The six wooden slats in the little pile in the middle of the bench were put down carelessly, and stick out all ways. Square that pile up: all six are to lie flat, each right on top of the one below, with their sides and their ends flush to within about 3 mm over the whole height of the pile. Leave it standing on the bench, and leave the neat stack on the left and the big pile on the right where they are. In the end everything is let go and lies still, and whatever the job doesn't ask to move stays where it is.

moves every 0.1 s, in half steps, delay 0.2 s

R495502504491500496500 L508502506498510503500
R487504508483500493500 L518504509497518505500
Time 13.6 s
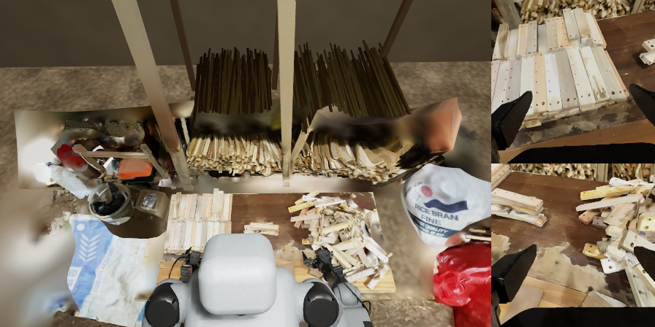C558 R575849349475561575596503529101e595760212 L443848350511560579599500487100e417769207

R472498524477494492500 L532504521496528507500
R462504528469488489500 L543508526493536507500
R455498540474480488500 L547508534493538510500
R451500542479474488500 L552510537493538510500
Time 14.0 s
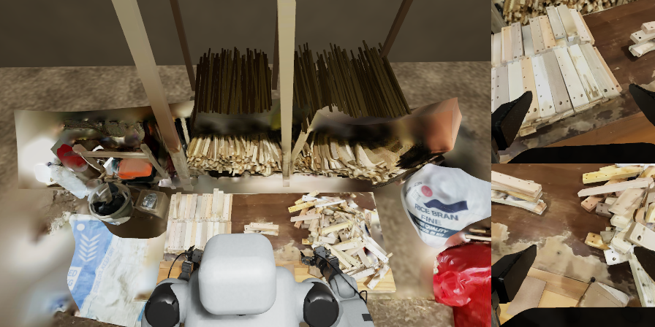C558 R572853350478576561595502531101e601763220 L449850352522565573595503468100e410771213

R449506541484468492500e585502618 L560512540494538508500
R448508542488464492500e586488627 L561512543493536510500
R475512524493478493500 L539508528496522507500
R468510522495478497495 L542504530499522504500
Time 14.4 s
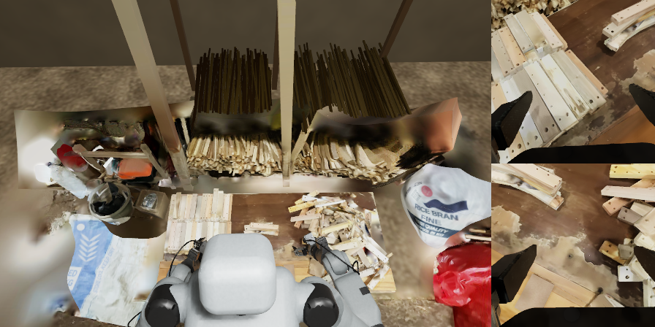C558 R563854358473585545586500551101e614765239 L460853358535571561583507444100e399778228

R456516526493470496495e541488597 L555514529496530507500
R471508529498478496500e540480589 L542508530496522507500e473522581
R470510528499476497500 L541508532496522507495e477520585
R458516527497470498500 L553514533494530508495
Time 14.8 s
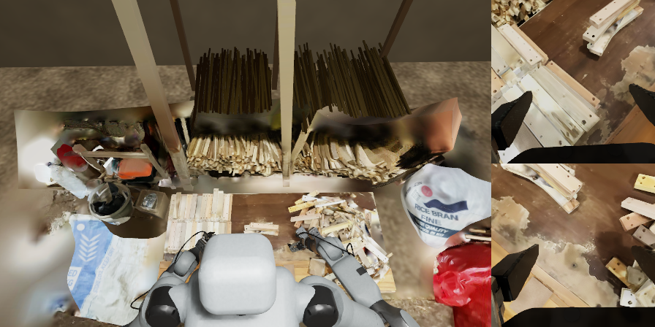C558 R556855364468587538577500564097e622765256 L469854364542574553573508432100e395784244

R467508531499476497500 L543508533497524505500
R469510532499476497500e503502572 L543510533497524505500
R458516530498470499500e498506583 L553516533494530508500
R473510530499478497500 L541508532497522508500
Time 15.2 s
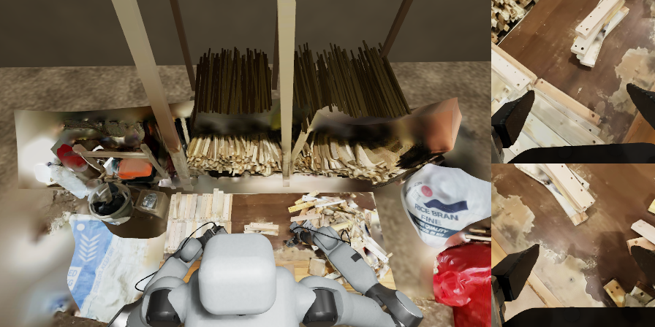C558 R548858368462588530563501577097e623766270 L479857369548577541558507419096e393788261

R470510531499476497500 L544508534496524507500
R457514532498468499500 L556516532493532507500
R468508529500478500500 L538508533497522505500
R474508528500476500495 L538508530496522507500
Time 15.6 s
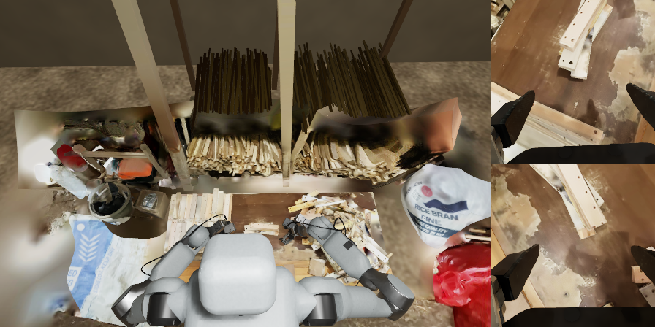C558 R540860374458588521546500589097e621768283 L489859374551581528541506409096e394790279

R469512525500470500495e480506566 L543514526494528508500
R475508527500480500500 L537504532498522506500
R481508521499480497500 L525508524496520507495
R480508516500478500500 L527510518496522507495
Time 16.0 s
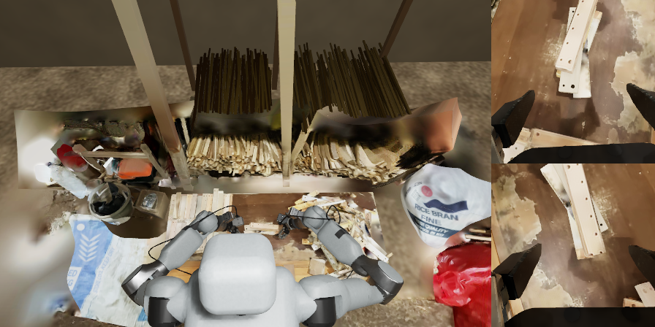C558 R534861379455588514531500595092e617770294 L497861379551584518525505403096e399790296

R478506519502480501500 L526506522497518505500
R490508515501486498500 L519506515497514505500
R488506511498486499500 L514504512498514503500
R490504508498486499500 L512504511498514503500
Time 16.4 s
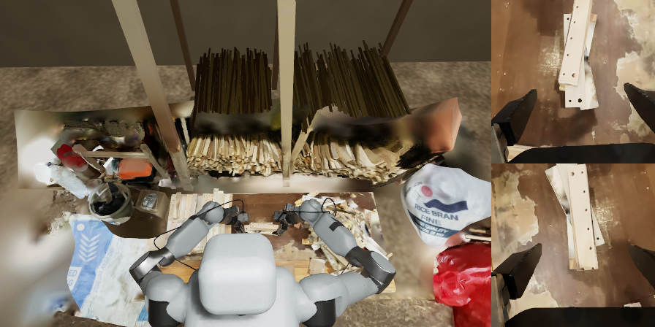C558 R531863382454588509517500598092e614771302 L502863382550586508512502401092e403788307

R492504509500486500500 L509504511498512503500
R493504507500488500500 L512502511498512503500
R493504507500488500500 L512504508498512503500
R491504506500488500500 L512504508498512503500e527498525
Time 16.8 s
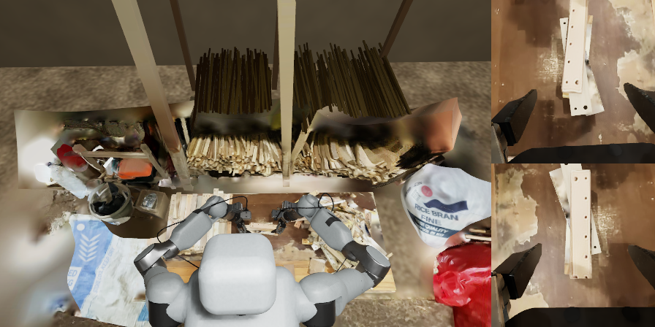C558 R529863383453588504508500600092e611772307 L504863383549587502503501400092e407786314

R495504504500492500500 L506502506498506503500e520502513
L504498505
L499498504
hold
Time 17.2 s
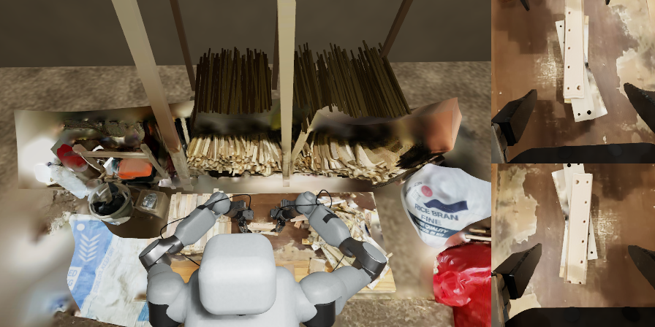C558 R527864384453588501502500600092e610772310 L506864384547588498498499400092e410786317

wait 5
R504514498499500490500 L497514498501500510500
R507530493501498481500 L494528494502498518500
R502542489500496478500 L501542488500500522500
R501550491500498478500 L500550486500500522500
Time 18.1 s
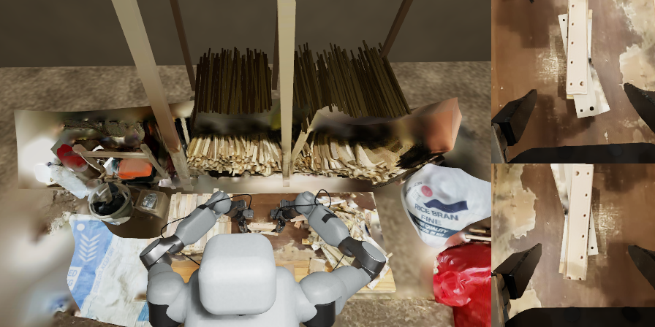C558 R529867383459591501501500600092e608773311 L504866384541591500499500400092e411786318

R498554496500500486500 L503554492500500514500
R497550498498500492500 L503552495499500509500
R500544500 L501546496498500506500
R499530502 L501534496e521516490
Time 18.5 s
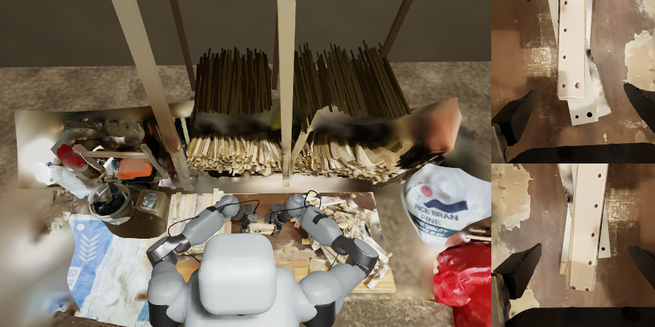C558 R528877382470595500500500600092e604775314 L505876383531595500500500400092e416787320

R502524501501500498500 L501528496e518516488
R501522498501500496500 L503524495499498502500
R498522496 L502522497
R498518499 L502518497
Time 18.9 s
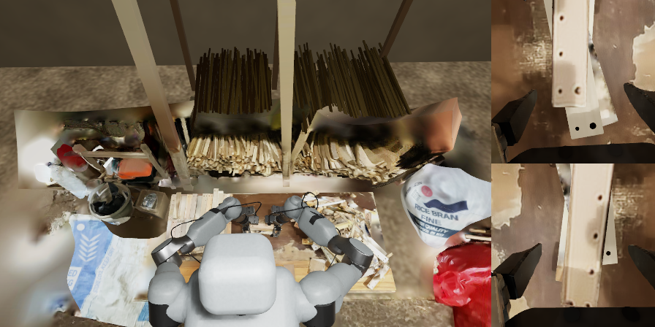C558 R528882382471596500500500600092e601777315 L505881383529596500500500400092e420789319

R502516501 L501518496
R500516500 L501518496501502503500
R498514499 L501516496
R501508498501500498460 L502508497499500502460
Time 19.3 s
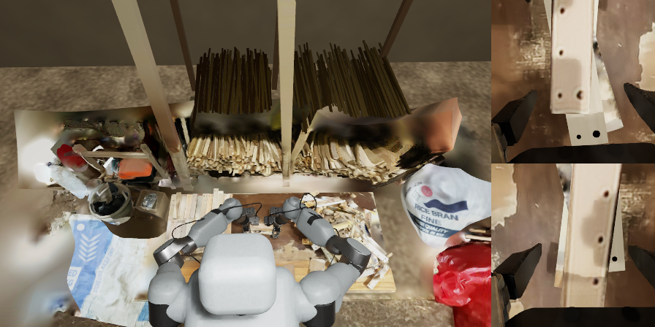C558 R528885382472596500500500600092e600778315 L505884383528596500500500400092e422790319

R503500499501500498460 L501502498500500500460
R500498500500502500460 L501500498500500500460
R503500499500502500465e497506493 L501500498500500500464
R503500499500502500477 L499500497500500500476
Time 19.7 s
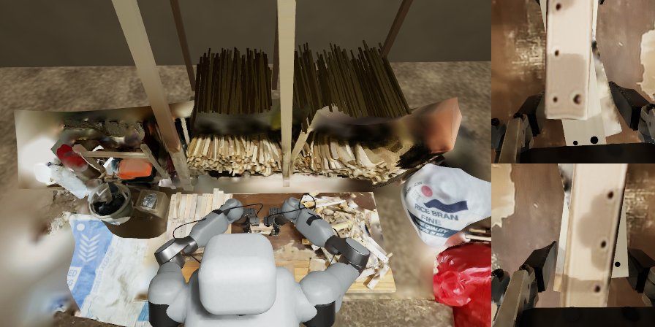C558 R527886382472596500500500600052e599778315 L506885383528596500500500400052e423790319

R500500500500500500488 L499500497500502500487
R497500501500500500495
R497500501500500500495
R499500502500500500495
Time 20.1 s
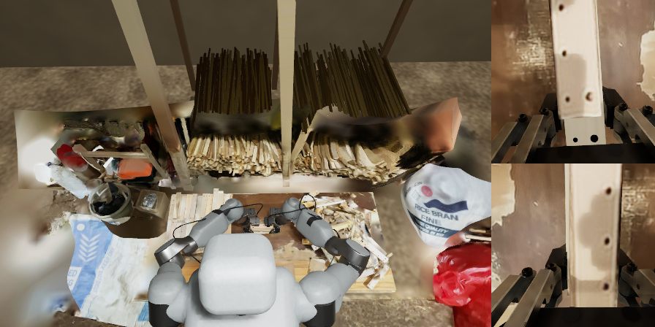C558 R528886382473596500500500600033e599779315 L506885383528596500500500400033e422790319

R500500500500500500505 L501502498500500500506
R500500500500500500516 L501502498500500500517
R502500501500500500516 L501500498500500500517
R524498499499500490513 L478502500499500504513
R548498500499500483500 L458502501501500510500
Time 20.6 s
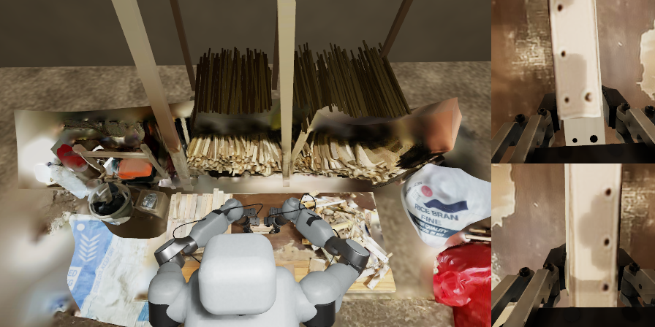C558 R528886382472596500500500600045e599778315 L506885383528596500499500400045e422790319

R559494501500500478500 L436504506502498516500
R568494499500500474500 L435500505502500516500
R556494499500500478500 L443500506501500513500
R543496497499498483500 L455500506502500508500e488500492
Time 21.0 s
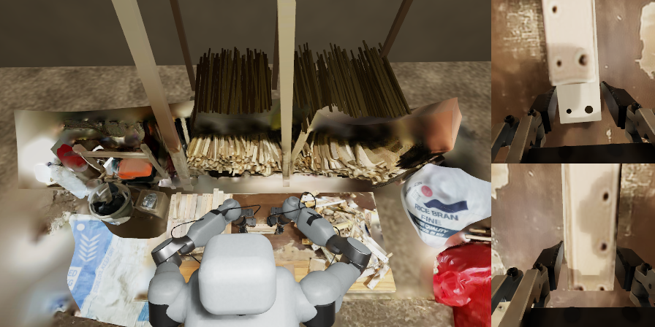C558 R539885382488599500501500600048e601776316 L495886382519598499499499400048e419789319

R526498498499498490491 L475500505501500506492e498506489
R511498498499500497491e498508492 L492500502500498500492
R506500499500500500470e498510489 L501498503500498500469
R497500498500500500474 L501498503500498500473
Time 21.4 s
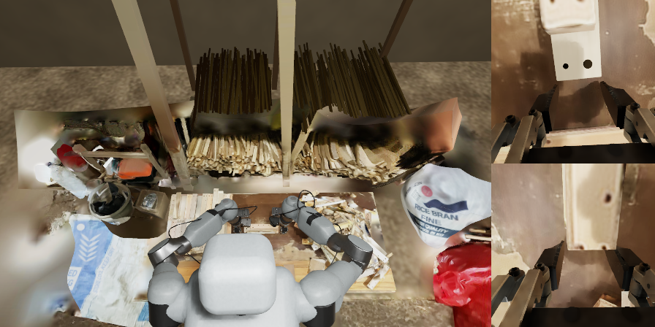C558 R545885383495600500500500600042e602775317 L489886382515599499499500400043e417788319

R492500497498500499482 L508498503500500500482
R489500498499500497495 L512498503501500498495
R487500498501500496500 L521498504e523514494
R479500498500500493500 L528498504e530514494
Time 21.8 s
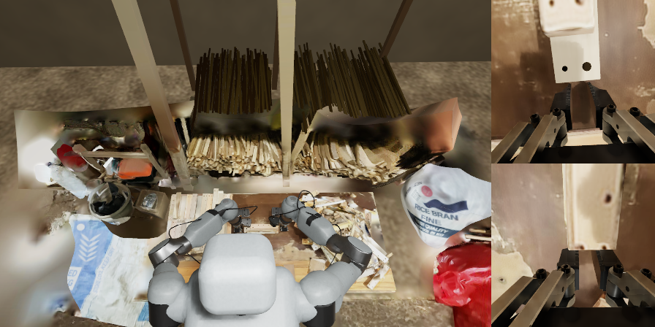C558 R544885382496600500500500600016e600776317 L491886382515599499499499400017e418789318

R474500500500500493500e474516507 L537500498
R474500500499498494500e472518506 L533500500
R477500495 L525500502
R481500497499500497500 L521498502
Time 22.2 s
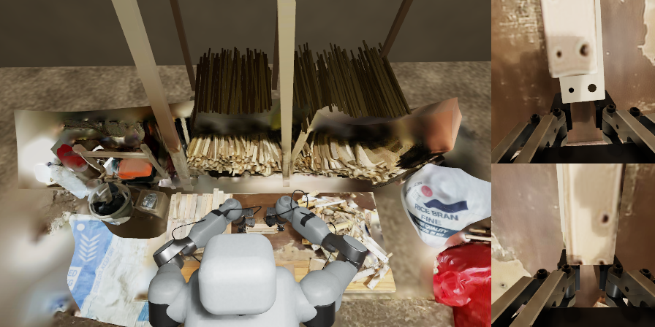C558 R540885383501600500500500600016e597778319 L496886382515599499499500400017e422791318

R489500498 L513498502
R491500496 L511498502
R489500495 L513496502
R489500495e491512492 L513496502e514508493
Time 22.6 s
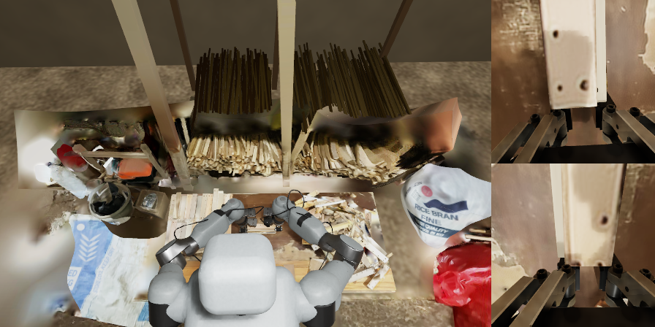C558 R539885383503600500501500600016e595779319 L497887382515599499500499400017e424791318

R486500496499498516500e506516473 L513496502e514508493
R482500495498500532500 L516496498
R486498496499500538500 L517494499
R486498496499500538500 L517494499
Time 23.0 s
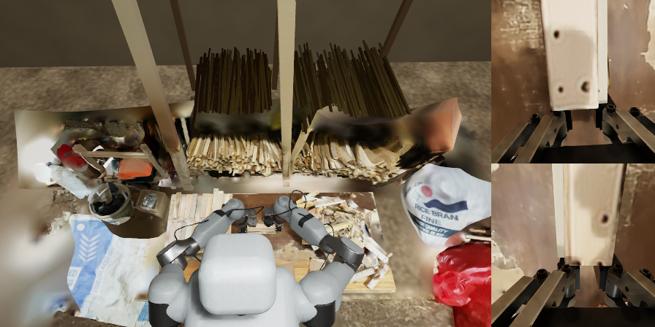C558 R538885383493600500500500600016e596781315 L497887383514599500500500400017e425792318

R492500497500500522500 L517494499
R497500498500500507500 L516494498
R504498498 L503496499
R514498497 L493496500
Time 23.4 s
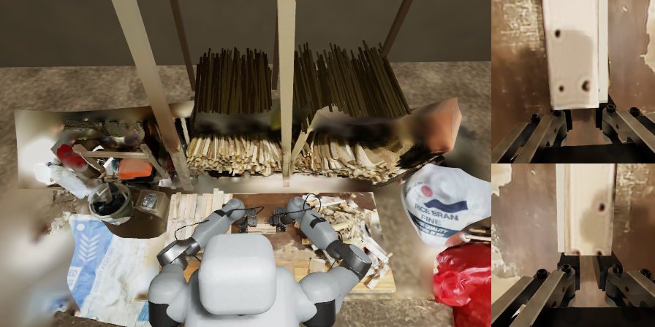C558 R537885382477597500500500600016e600781310 L497887383514599500500500400017e425792318

R516500498500500493500 L487496501
R519502501499500483500 L483500503501498496500
R510506499501498488540 L486500500499498497540e494508484
R504510501501498496540 L484500502500498500540
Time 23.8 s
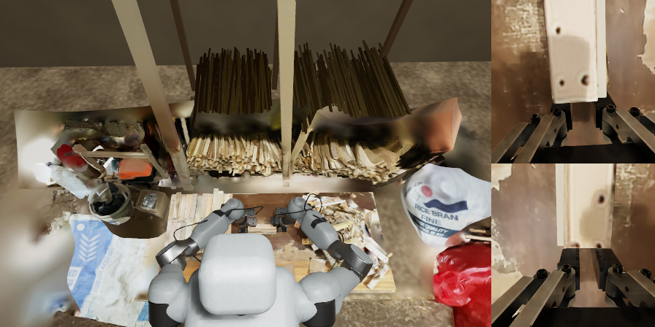C558 R539885382481598500501501600016e600781310 L497886383518598500499500400017e424792317

R510512499499500497539e491512492 L497500501500498500540
R507508500499500497520e491512492 L499500502500500500521
R501502498500502500509 L500502500500500500509
R502502501 L502502501
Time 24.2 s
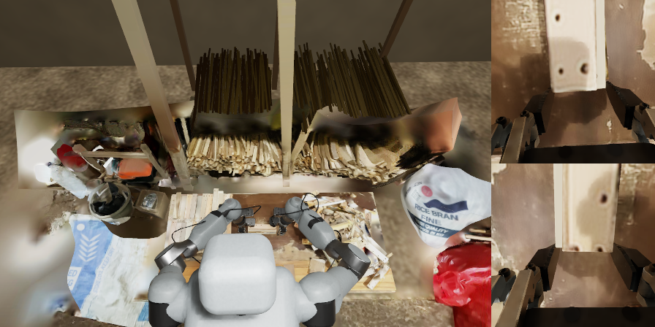C558 R538886382483598500500500600063e599782311 L496885383518598500499500400064e424793315

R496502499 L508502503
R492500502 L511502502
R492500502 L509500504
R494502501 L509500504
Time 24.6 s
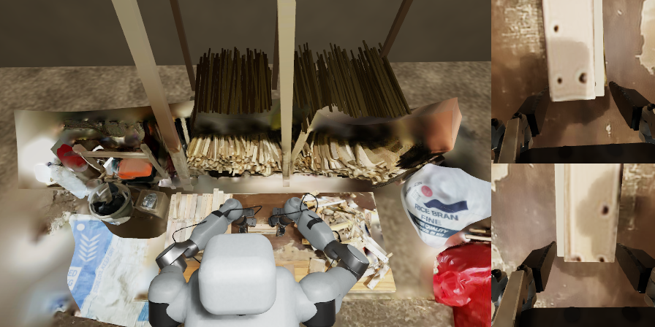C558 R537886382482598500501500600065e598783310 L498886382518598499499499400065e425793316

R499502502 L507500504
R499502502499500497485 L505502503502500501485
R496500502499500497485 L507502504502500501485
R500500500501498498489 L503502502501500503488
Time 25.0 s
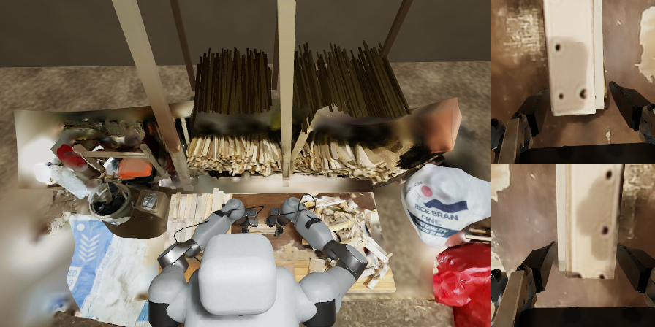C558 R535886382482598500501500600061e596783311 L500885382518598499499500400062e426793316

R507502500e496506492
R510502499e497506493 L496500502
R504502498
R506502499
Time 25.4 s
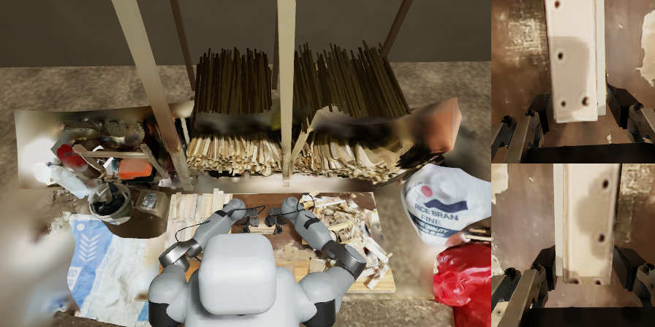C558 R534886382482598500500500600051e596784311 L501886382518598500499500400051e427793316

R506502499
R506500499
R504500501
hold
hold
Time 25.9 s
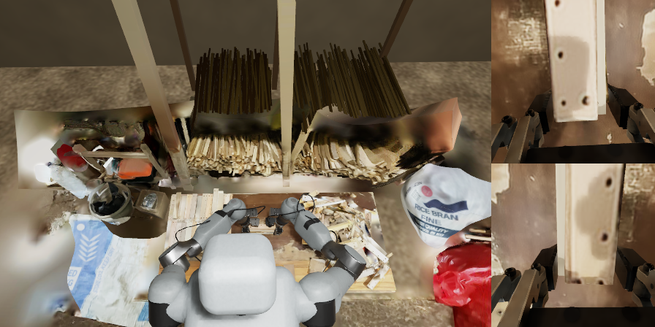C558 R534886382483598500500500600051e596784310 L501886383517599500499500400051e427793317

hold
R502500501500500500479 L499500502500500500480
R500500500500500500479 L499500502500500500480
R500500500500502500486 L500500500500500500485
L500502500500500500495
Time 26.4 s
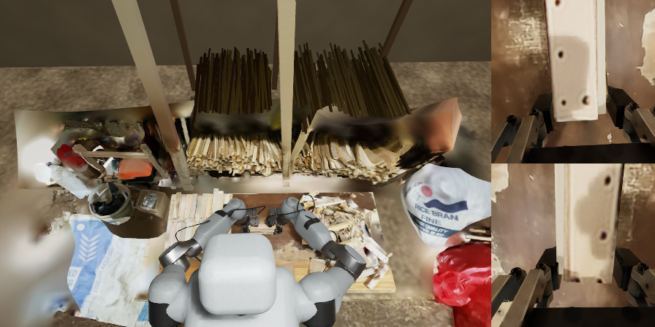C558 R534886382483598500500500600034e596784310 L501886383517599500499500400035e427793317

R500500500500500500507 L500500500501500498507
R500500500500500500507 L500500500501500498507
R500488500500500500506 L500488500500498500506
R501474503 L502474501
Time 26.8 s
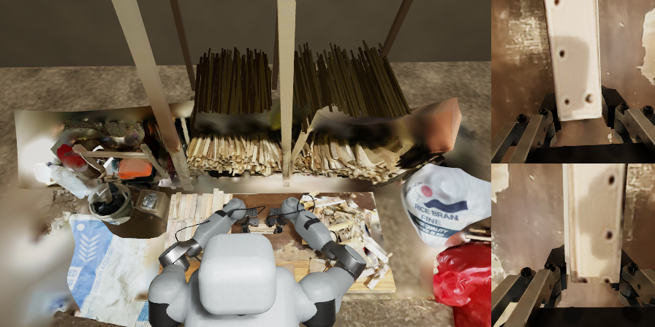C558 R534886382483598500500500600038e596784310 L501886383517599500499500400038e427793317

R498468503 L501468503
R495468504 L501470503
R497482501 L502482501
R497492501 L502492501
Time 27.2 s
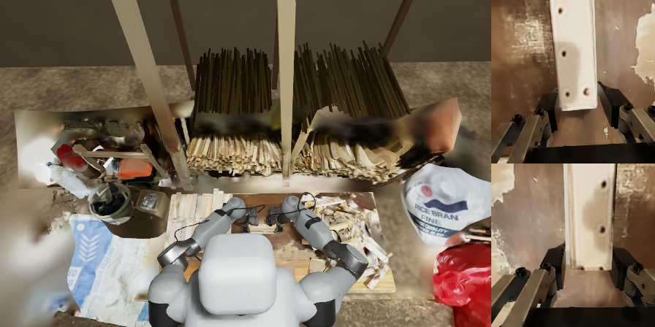C558 R535882382483599500500500600040e597783310 L501881383517599500500500400039e425792317

hold
hold
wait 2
R500498500500500500489 L500500500500500500490
R500498500500500500489 L500500500500500500490
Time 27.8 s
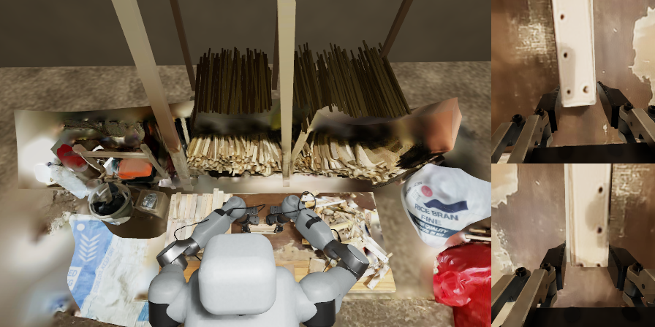C558 R534881382483599500500500600040e598783310 L501880383517598500500500400039e425792317

R500500500500500500492 L500500500500500500492
hold
hold
hold
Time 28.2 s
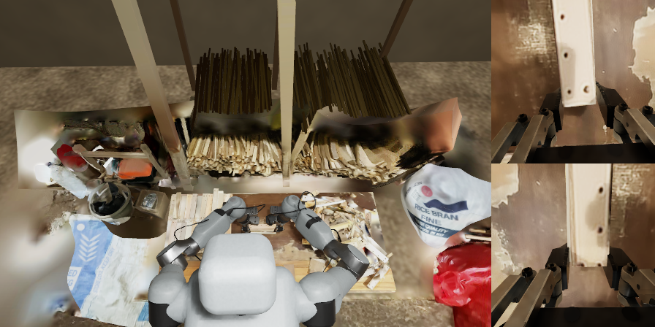C558 R534881382483599500500500600033e598783310 L501880383517598500500500400033e425792317

R499500502500500500506 L500500500500500500507
hold
R500500500500500500514 L500500500500500500514
R500500500500500500507 L500500500500500500507
R500492500 L500494500
R498486499 L500486500
R497470501 L503470499
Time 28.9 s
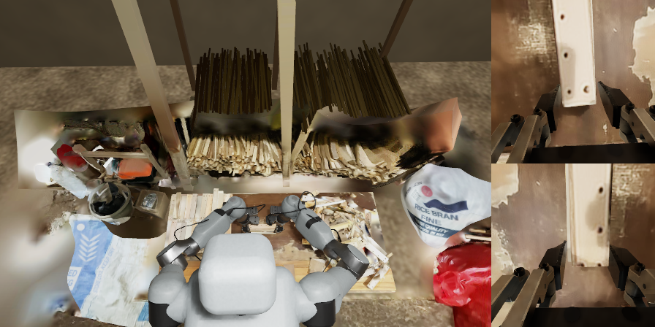C558 R534880382483599500500500600041e598782311 L501879383517599500500500400041e424792318

R497460501 L504460501
R496460502 L506462502
R496466502 L505468503
R497482501 L507482500
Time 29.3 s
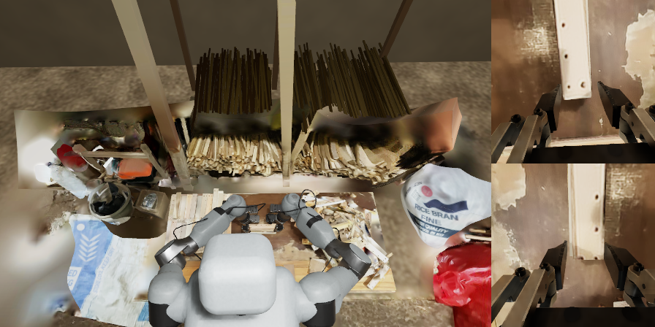C558 R534874382483599500500500600040e600781311 L501873383516599500500500400041e423791318

R500492500 L508492498
L505500496
L504500498
L504500498
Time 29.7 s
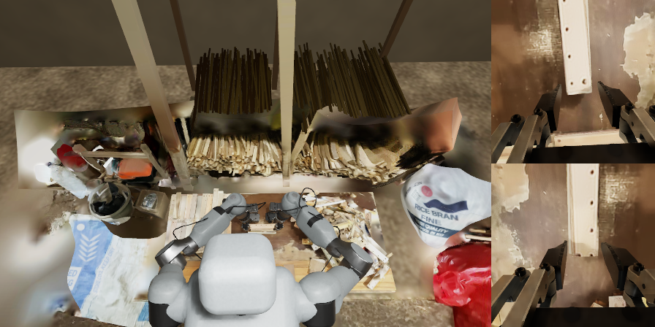C558 R534871383483599500500500600040e600780311 L501871383517599500500500400041e424791318

L504500498
hold
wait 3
R500500500500500500486 L500500500500500500486
R500500500500500500486 L500498500500500500486
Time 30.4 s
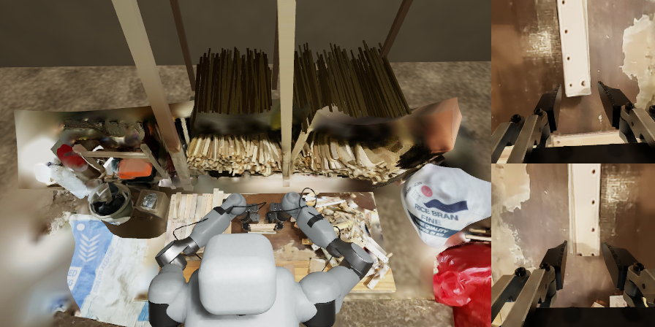C558 R534871382483599500500500600040e601780311 L502871383517599500500500400041e424792318

R500500500500500500490 L500500500500500500489
hold
hold
hold
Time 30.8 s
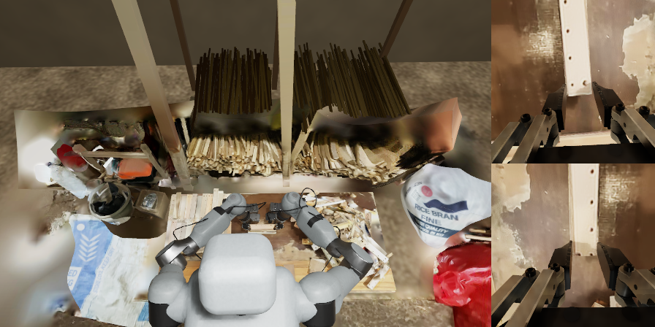C558 R534871382483599500500500600029e601780311 L501871383517599500500500400029e424792317

R499500502500500500507 L500500500500500500507
hold
L498498499
R497498501 L497498501
R497500501
hold
R497500501500500500521 L497500501500500500521
R497500501500500500521 L498500499500500500521
R500494500499500502536 L496494499499500497537e485492504
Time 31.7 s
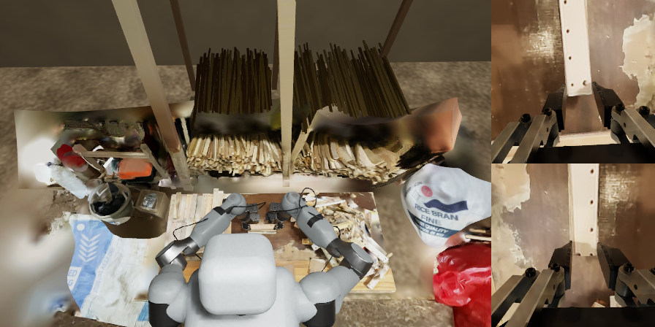C558 R533871382483599500500500600034e601780311 L502871383517598500500500400033e424792317

R506490499499500504524 L493490500501500496525e481492504
R523472501501500517515 L474474507503500485516
R538458501501500527500 L465458503500500471505
R569454505502502533500e564462454 L434452509500498467500
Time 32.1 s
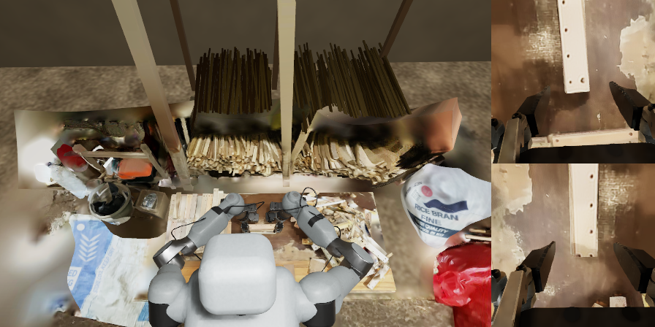C558 R533868382476597499499501600068e604778309 L501868382524597499499499400069e419791315

R575452502502502537500e563456455 L423450507502498465500
R583460502500504533500 L426456506502496465500
R568466502499504531500 L436462506500496467500e432480457
R539484499499502516500 L463480505501498481500e457482481
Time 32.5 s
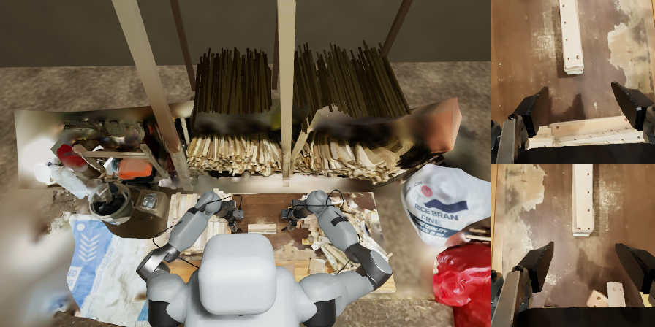C558 R546858382452588500499500600069e613773302 L488858382548588499499499400070e406790307

R521498502 L477500506
R499500497
hold
hold
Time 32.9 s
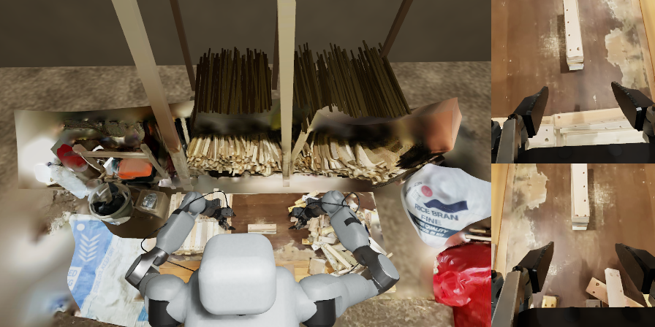C558 R551856382446584500500500600069e616771299 L484855383555584499499499400070e400788303

hold
hold
hold
hold
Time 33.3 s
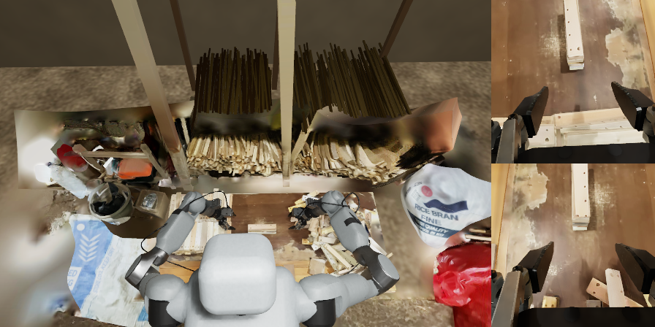C558 R551856382446584500500500600069e616771299 L484855383555584499500500400070e400788303

hold
hold
hold
hold
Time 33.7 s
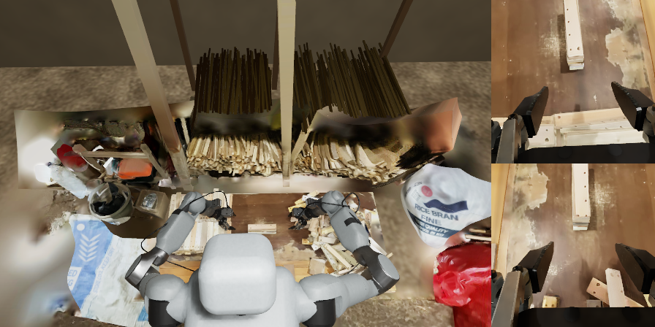C558 R551856382446584500500500600069e616771299 L484855383555584499499500400070e400788303

hold
hold
hold
hold
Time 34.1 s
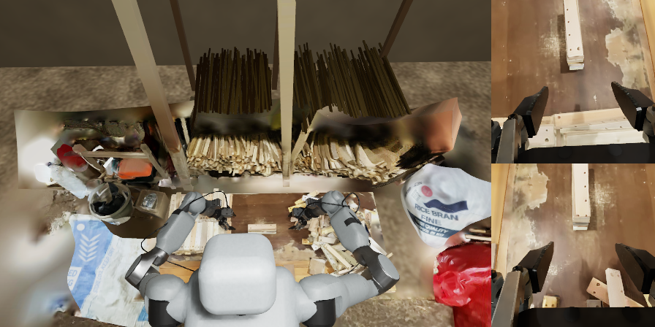C558 R551856382446584500500500600069e616771299 L484855383555584499499500400070e400788303

done
